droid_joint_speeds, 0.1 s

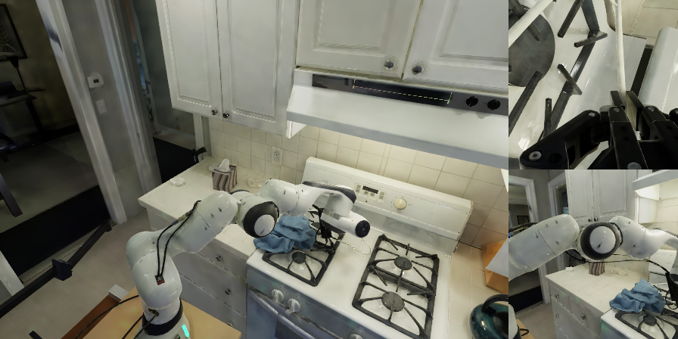R joints -29 63 -14 -60 86 113 -31, 779 -334 94, 73 51 -45, 31 34 89, 7. Camera -342 -504 980, 76 39 -52, 46 -89 0

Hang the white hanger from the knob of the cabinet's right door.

[-0.25, -0.03, 0.16, 0.02, 0.25, -0.17, -0.54, 1.00]
